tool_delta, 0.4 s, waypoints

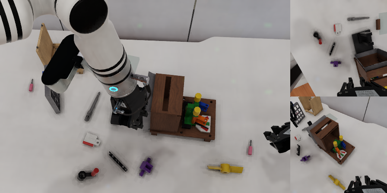R 267 604 224, -28 88 39, 82 1 57, 17. L -10 585 250, 22 97 -5, 36 -3 93, 22. Camera 776, 0 89 46, 100 0 0

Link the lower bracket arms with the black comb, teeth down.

R499501496499499500500 L574442599512496541499
